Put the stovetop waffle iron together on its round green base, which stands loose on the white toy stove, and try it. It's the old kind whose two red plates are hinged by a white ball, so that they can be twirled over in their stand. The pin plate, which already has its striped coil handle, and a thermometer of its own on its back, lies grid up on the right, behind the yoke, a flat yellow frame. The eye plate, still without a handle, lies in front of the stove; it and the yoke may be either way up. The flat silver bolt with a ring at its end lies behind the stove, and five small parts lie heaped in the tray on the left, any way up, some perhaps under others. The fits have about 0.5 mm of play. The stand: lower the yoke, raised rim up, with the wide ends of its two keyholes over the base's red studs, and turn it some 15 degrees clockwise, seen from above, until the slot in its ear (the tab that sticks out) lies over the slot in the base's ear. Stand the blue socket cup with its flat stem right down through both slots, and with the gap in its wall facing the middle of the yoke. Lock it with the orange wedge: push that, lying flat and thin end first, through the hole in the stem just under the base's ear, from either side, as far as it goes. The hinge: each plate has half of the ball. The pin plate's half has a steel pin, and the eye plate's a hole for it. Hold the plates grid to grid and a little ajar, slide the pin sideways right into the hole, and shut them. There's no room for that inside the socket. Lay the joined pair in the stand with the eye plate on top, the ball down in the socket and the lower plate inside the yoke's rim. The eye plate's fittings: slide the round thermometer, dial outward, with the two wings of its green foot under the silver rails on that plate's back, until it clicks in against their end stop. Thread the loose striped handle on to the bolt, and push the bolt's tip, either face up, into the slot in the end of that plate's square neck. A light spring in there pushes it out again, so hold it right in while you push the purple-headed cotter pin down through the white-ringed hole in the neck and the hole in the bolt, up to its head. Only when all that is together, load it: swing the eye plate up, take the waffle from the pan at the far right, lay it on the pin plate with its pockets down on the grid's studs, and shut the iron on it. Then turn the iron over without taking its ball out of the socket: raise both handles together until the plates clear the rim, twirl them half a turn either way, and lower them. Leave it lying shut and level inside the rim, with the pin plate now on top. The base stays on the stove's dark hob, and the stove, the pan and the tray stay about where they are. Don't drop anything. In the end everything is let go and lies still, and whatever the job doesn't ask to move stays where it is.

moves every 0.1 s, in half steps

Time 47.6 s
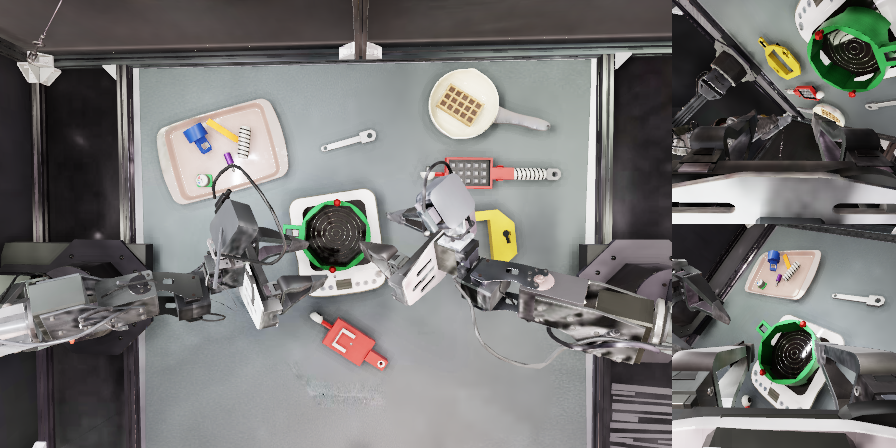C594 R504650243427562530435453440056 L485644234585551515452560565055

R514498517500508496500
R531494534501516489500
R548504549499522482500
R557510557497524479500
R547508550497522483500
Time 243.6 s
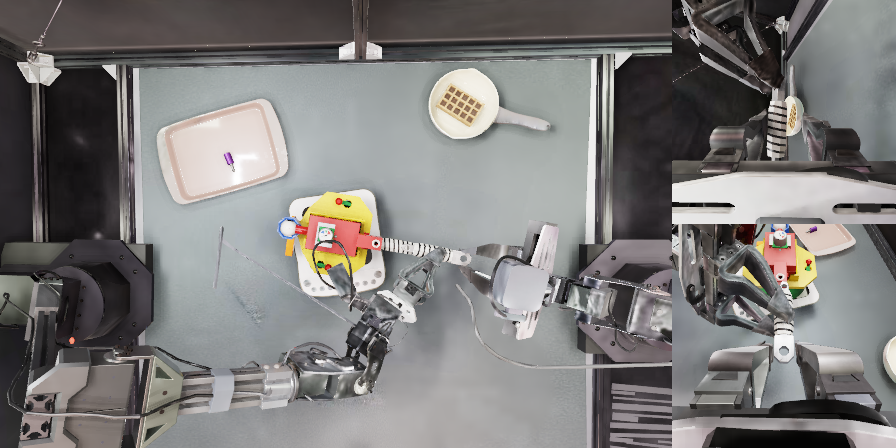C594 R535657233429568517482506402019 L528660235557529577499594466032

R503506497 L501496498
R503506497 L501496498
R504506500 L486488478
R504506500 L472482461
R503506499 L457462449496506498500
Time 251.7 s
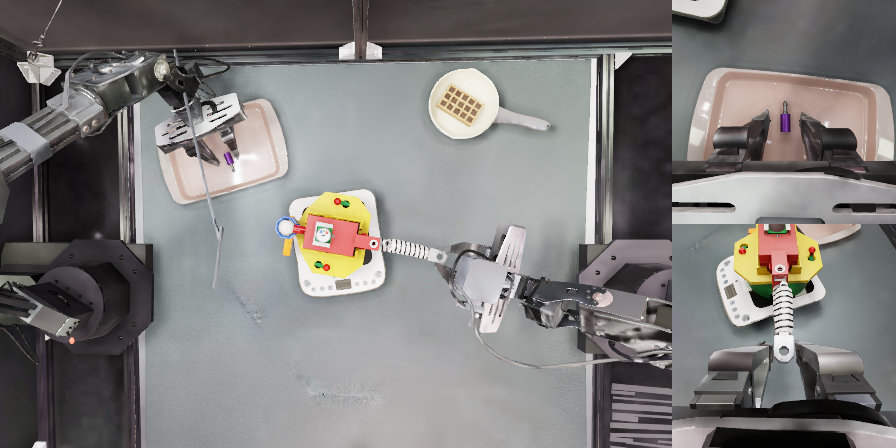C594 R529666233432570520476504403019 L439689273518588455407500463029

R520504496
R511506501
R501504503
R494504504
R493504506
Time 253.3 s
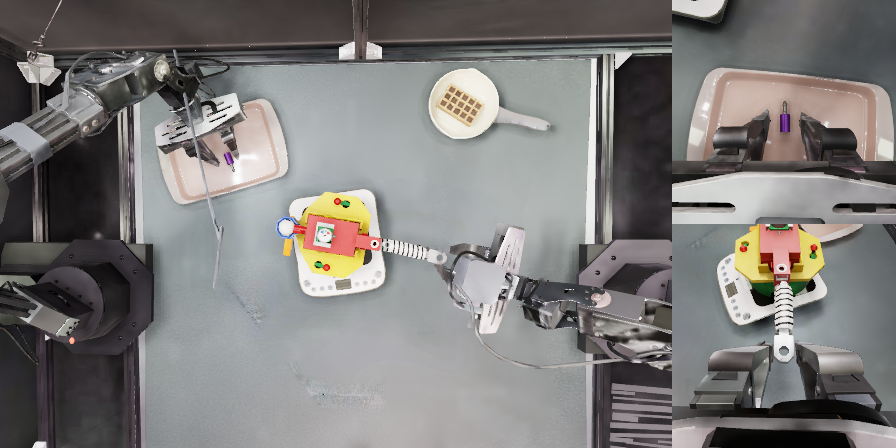C594 R528666232432571520477504403019 L439689273518588455407500463029

R506498501499498502490
R506500501499498502490
R509502500499496502490
R511500501
R512502499
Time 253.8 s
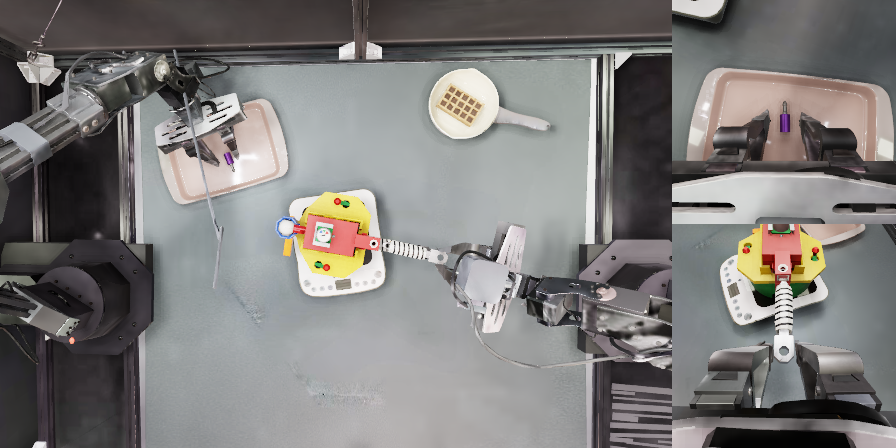C594 R529666232431570518478504402019 L439689273518588455407500463029

R510502498497498501490
R509502500
R507502499
R508500502498500504490
R509502500
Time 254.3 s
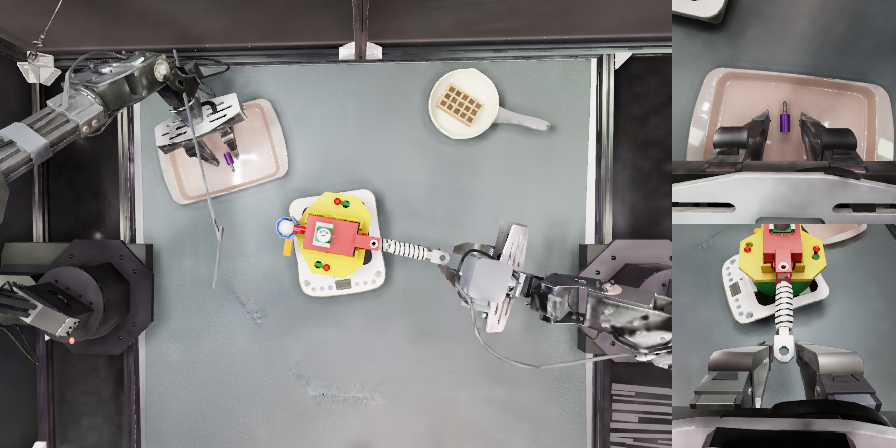C594 R529666232430569517479503402019 L439689273518588455407500463029

R506500501
R506500501500496500490
R504498502
R506502501
R506500501
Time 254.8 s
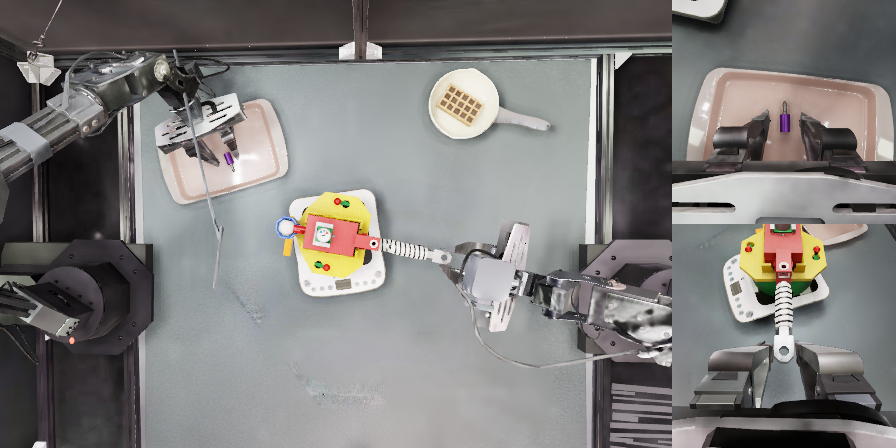C594 R530666232430569516480503402019 L439689273518588455407500463029

R506502501
R504500502501496503490
hold
hold
R503500499
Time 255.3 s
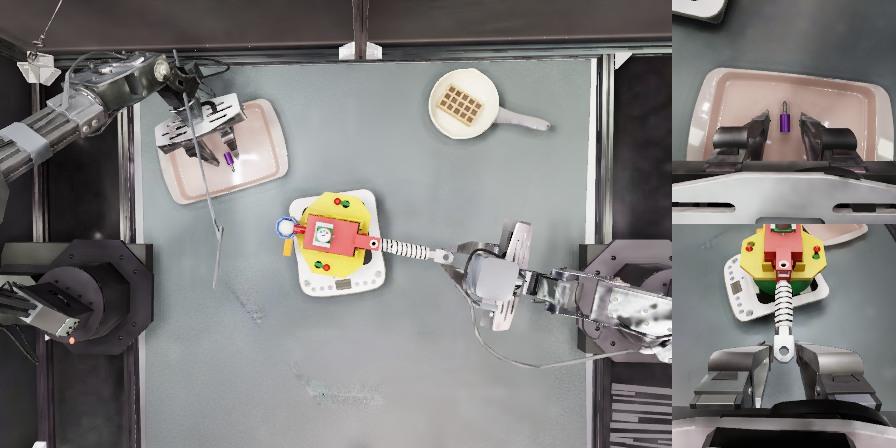C594 R531666232429569515481503402019 L439689273518588455407500463029

hold
hold
R502500501500498500490
hold
R502498501499498502490
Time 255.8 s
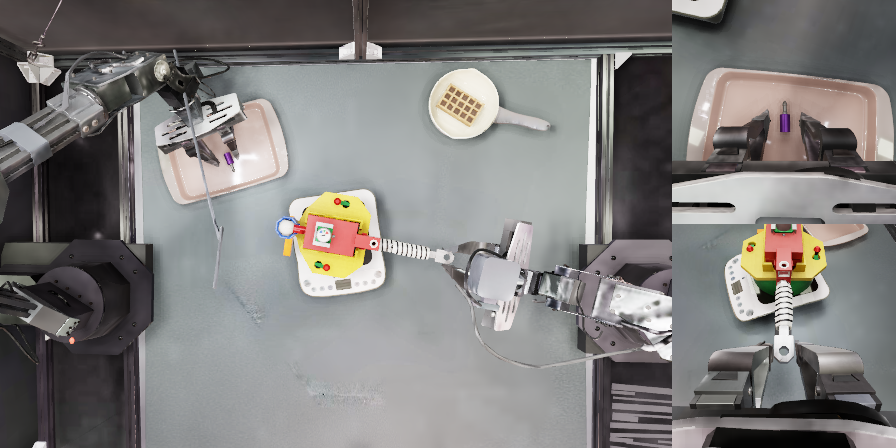C594 R531666232429568515482503402019 L439689273518588455407500463029

hold
hold
hold
R500498500499498502490
hold
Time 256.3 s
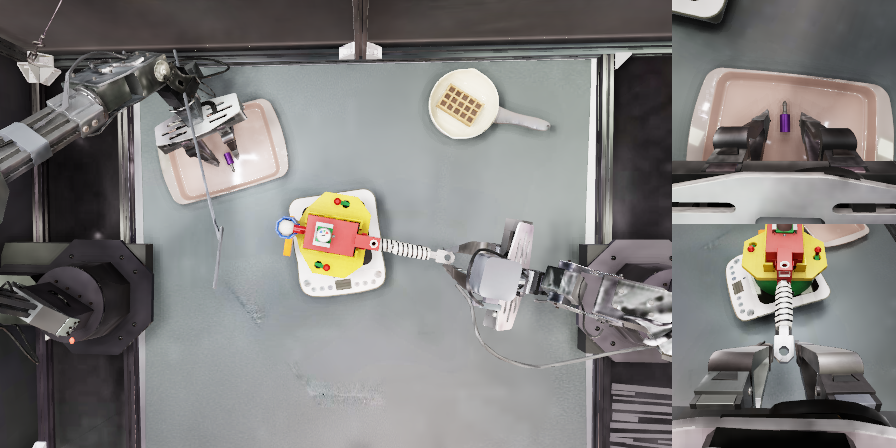C594 R531665232428568514483502402019 L439689273518588455407500463029

R497500503
R492502503
R490504502
R488504501
R487500500
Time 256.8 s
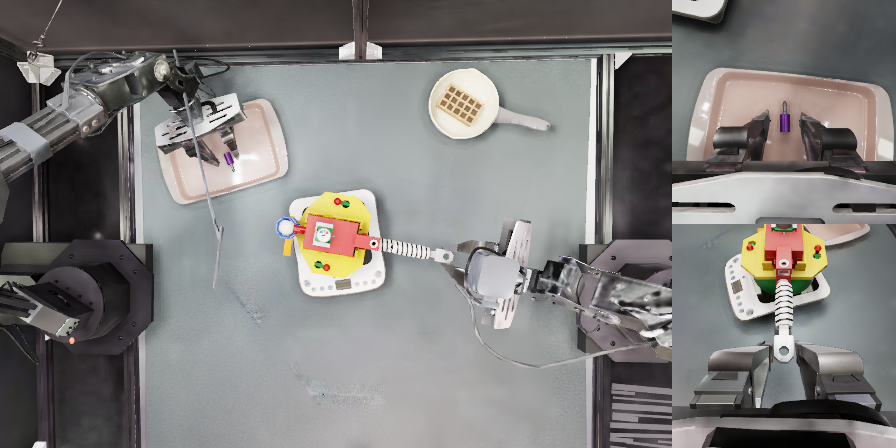C594 R531666233428568514482502402019 L439689273518588455407500463029

R486498502
R488498501
R491498500
R491498500
R491498500
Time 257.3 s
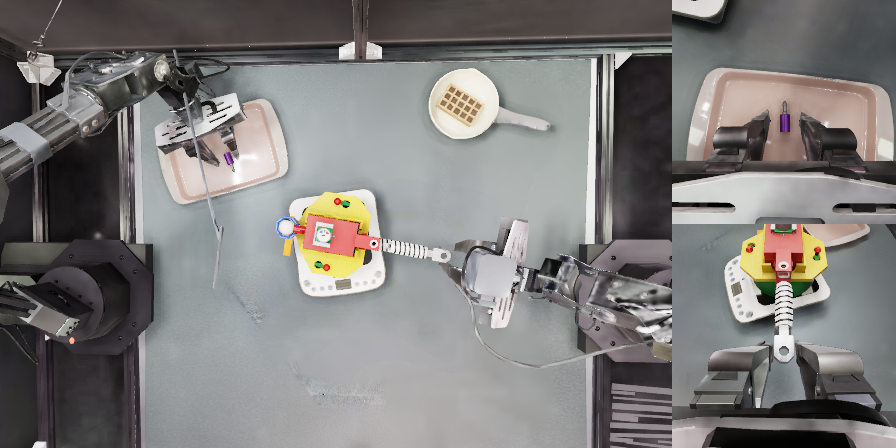C594 R530666233428568514482502402019 L439689273518588455407500463029

R493498501
hold
hold
hold
hold
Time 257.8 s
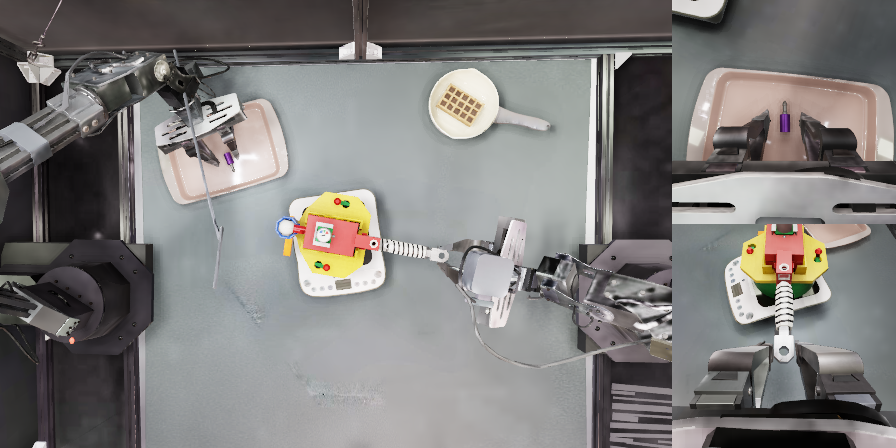C594 R529666233428568514483502402019 L439689273518588455407500463029

hold
hold
hold
hold
hold
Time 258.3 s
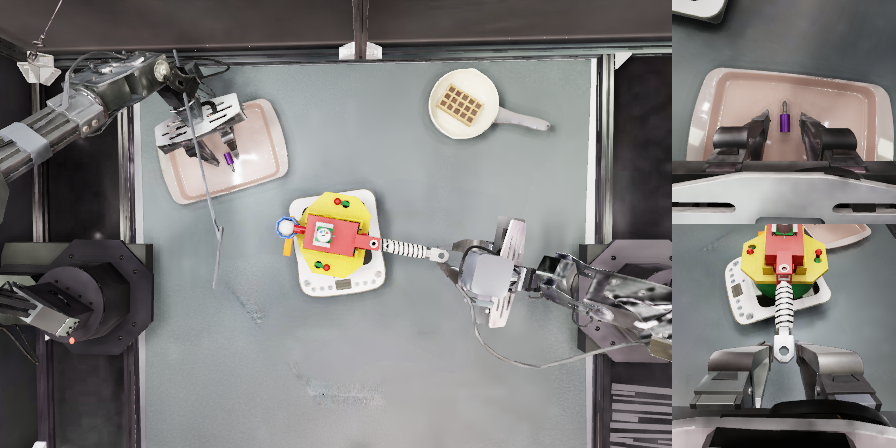C594 R529666233428568514483502401019 L439689273518588455407500463029

hold
R498500499
hold
hold
R498498499
R497498501
R497498501
hold
hold
R498500499
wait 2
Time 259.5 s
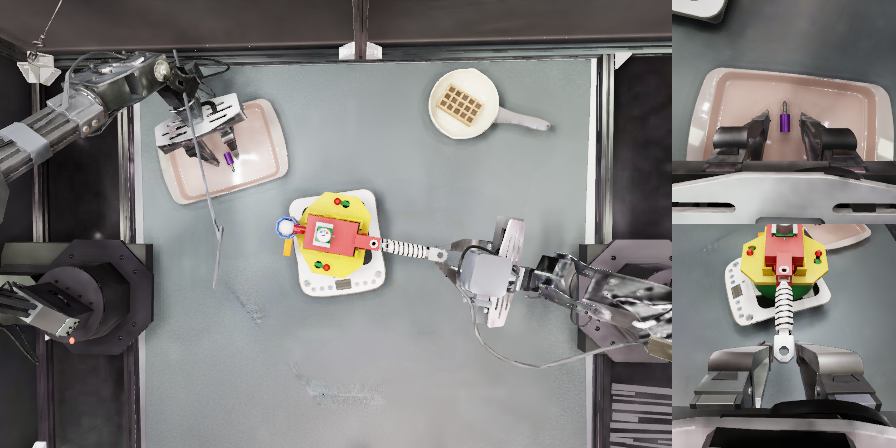C594 R528666233428568514483502401019 L439689273518588455407500463029

hold
hold
R498500499
hold
hold
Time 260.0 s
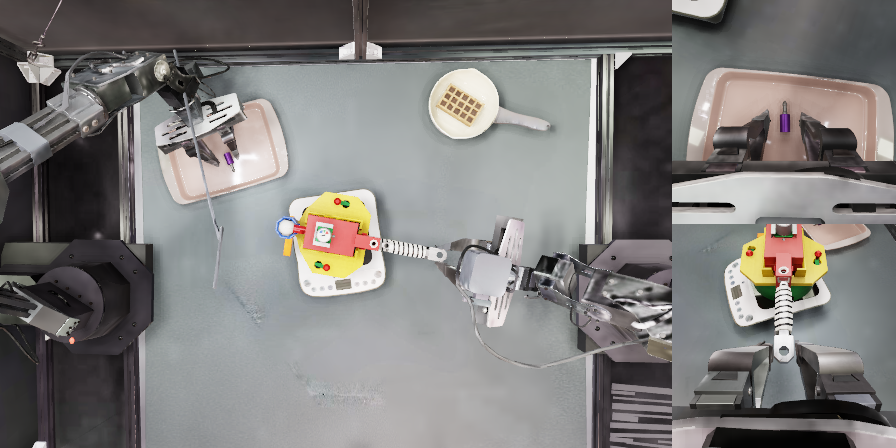C594 R528666233428568514483502402019 L439689273518588455407500463029

R498500499501502498490
hold
R498500499
hold
R496500498
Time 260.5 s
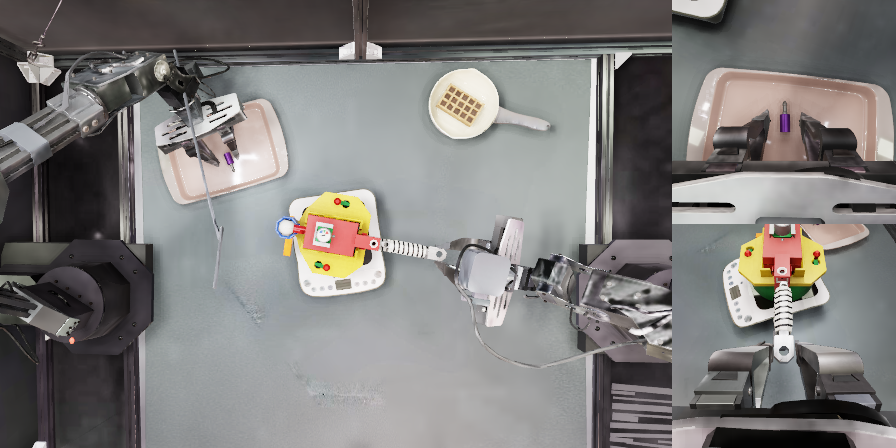C594 R528666234428568515482502402019 L439689273518588455407500463029

R494500499
R491500500
R489500499
R488500501
R487500500
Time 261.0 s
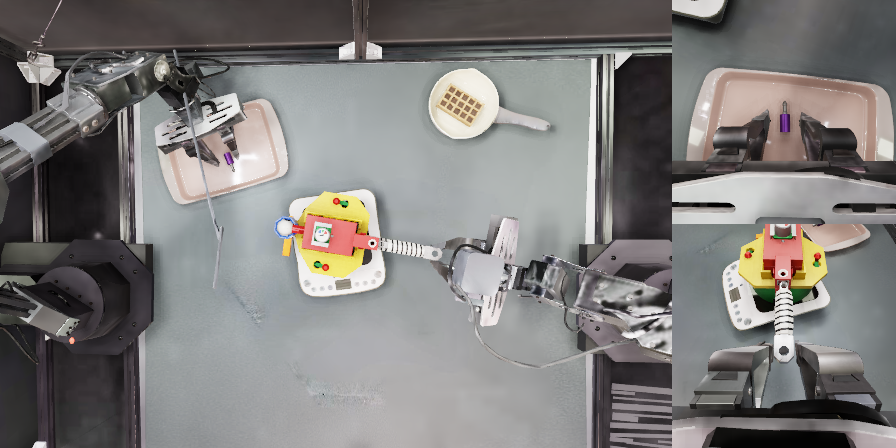C594 R526666234428568515482503402019 L439689273518588455407500463029

R500500500
R500500500
hold
hold
hold
R501498498500500500490
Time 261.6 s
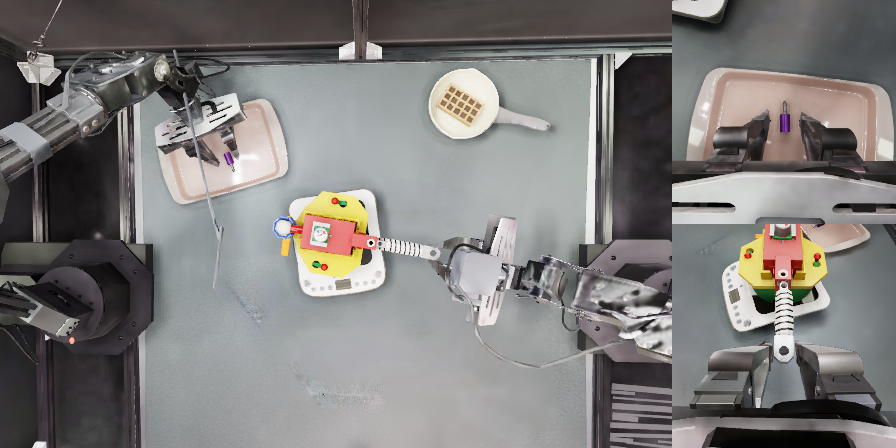C594 R526666234428568515482503402019 L439689273518588455407500463029

R501496498
R502498496
R501498498501498498490
R502496496
R503496499
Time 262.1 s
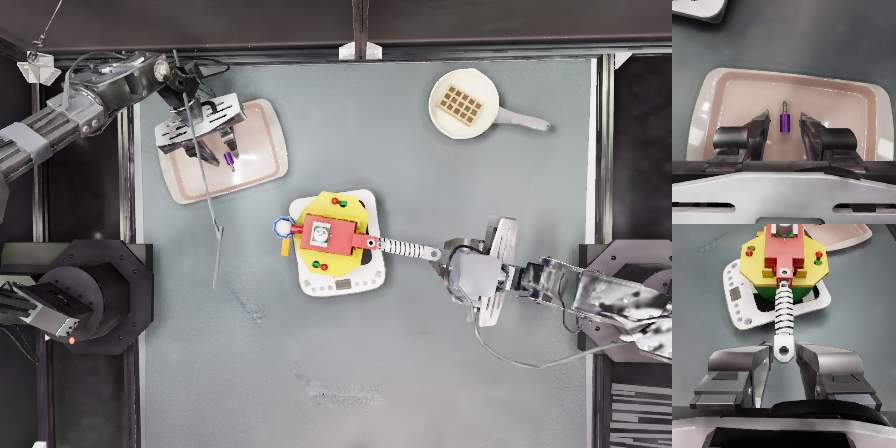C594 R526666234429569514483503401019 L439689273518588455407500463029

R500494500501500498490
R500496500
R503498499
R498498499
R495496502
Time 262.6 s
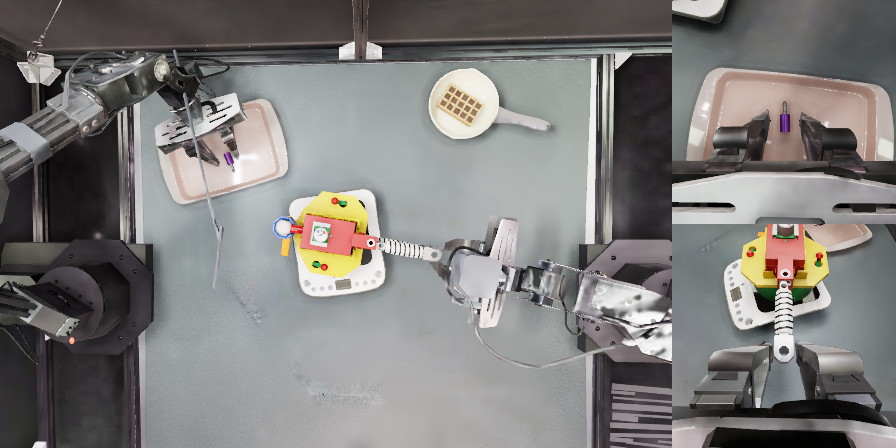C594 R526665233429569514484504401019 L439689273518588455407500463029

R492500503
R489500504
R488502503
R488504503
R486504502
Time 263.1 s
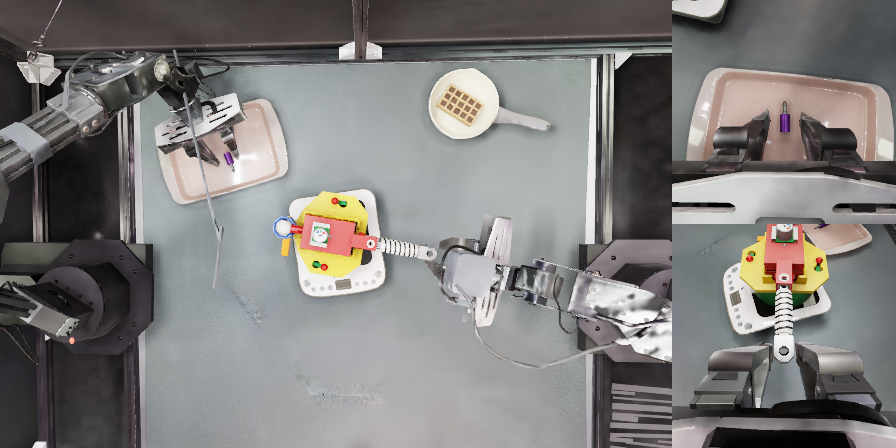C594 R524665234429569514484504401019 L439689273518588455407500463029

R486504502
R486504502
R486502502501500503490
R488502501
R491500500
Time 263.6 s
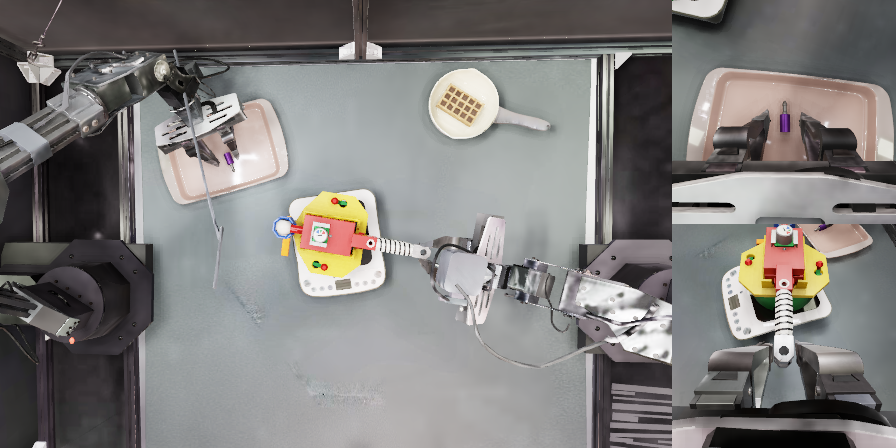C594 R522665234429569515484504401019 L439689273518588455407500463029

R496502500
hold
R496500500
hold
hold
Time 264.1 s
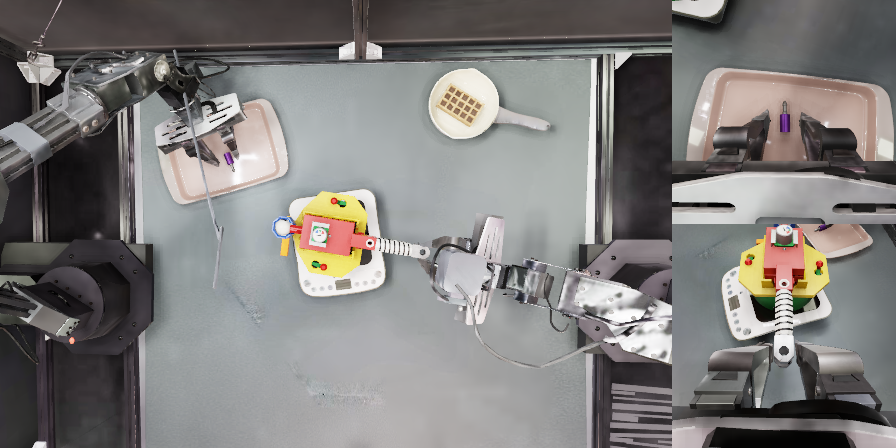C594 R522666234429569515483504401019 L439689273518588455407500463029

hold
hold
hold
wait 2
L500506500498498499500
L497510501
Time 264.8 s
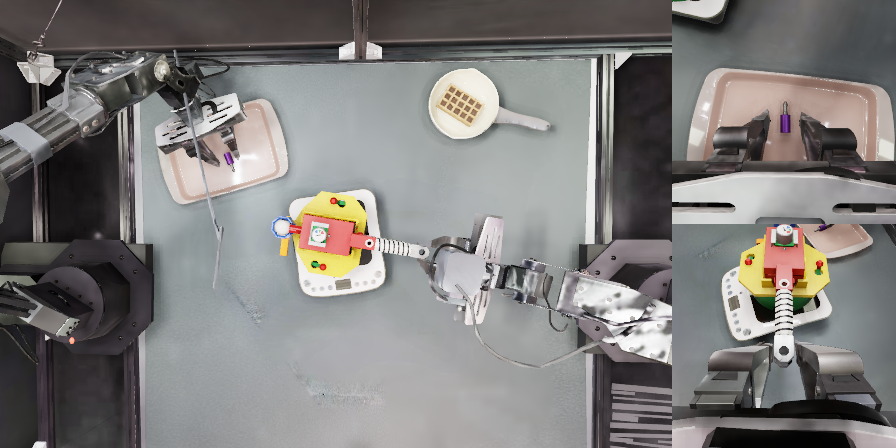C594 R521666234429569515483504401019 L439689273518587455407500463029

L496514500
L496516500
L496520498
L496518498
L496512500
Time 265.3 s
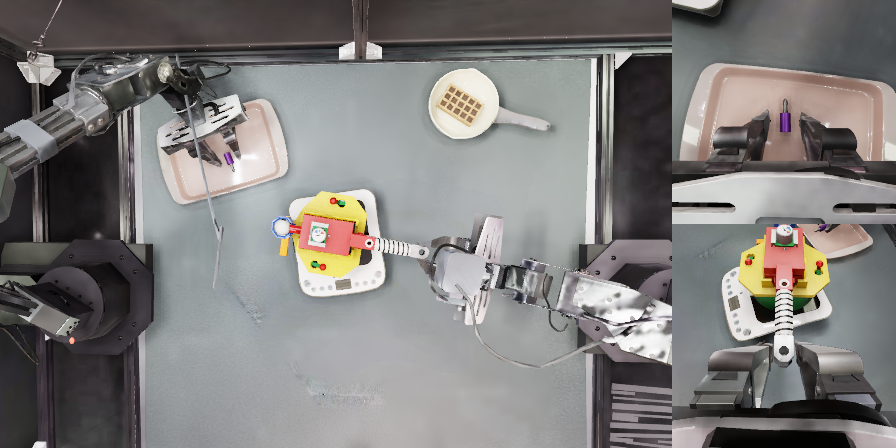C594 R521666234429569515483504401019 L439692273518587455407500462029

L496508500
L496506500
L496504498
L498504499500498500472
L498504499500498500472
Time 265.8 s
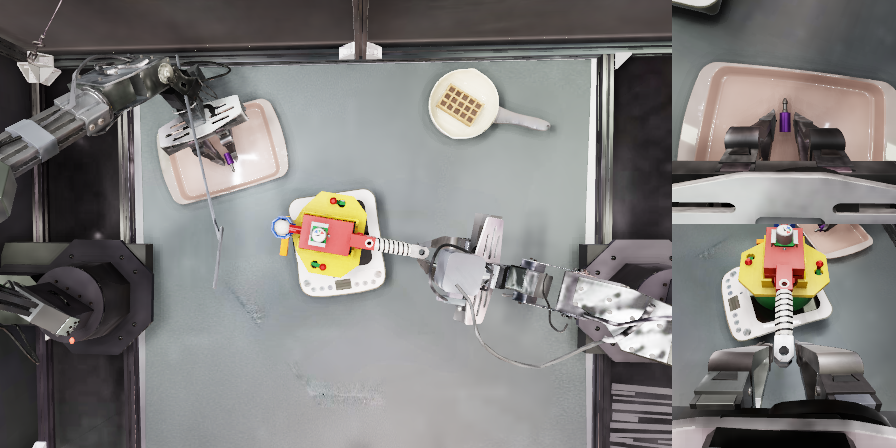C594 R521666234429569515483504401019 L439692273519587455408500462013

L496504498500498500485
L498502499500500500490
L499502502500500500490
L497502501500500500490
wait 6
L503478499501502498490
L507454499502504496490
L523440497507516485490
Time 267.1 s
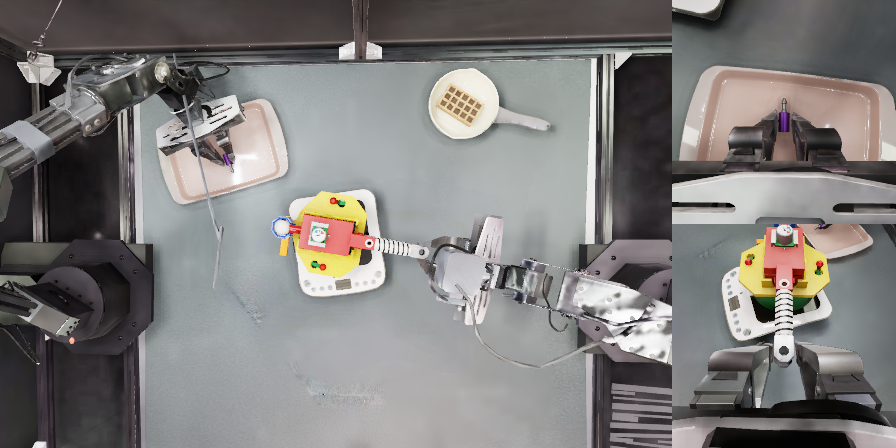C594 R521666234429569515483504401019 L439690273519587454407501463011

L537438497509528476490
L550444497513534471490
L558448494514534469490
L560450495515534467490
L560452495515534467490
